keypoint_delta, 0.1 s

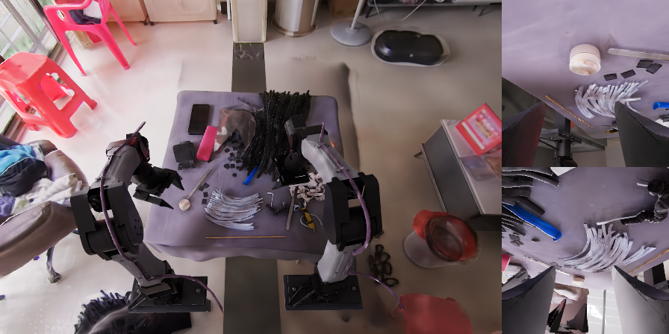R 66 784 414, -24 97 4, 27 10 -96, 57. L -262 803 360, 19 98 -5, 36 -2 93, 69. Camera 886, -1 86 51, 100 1 0

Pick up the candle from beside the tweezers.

R490516507498501495475494498 L498512504502498497522496500
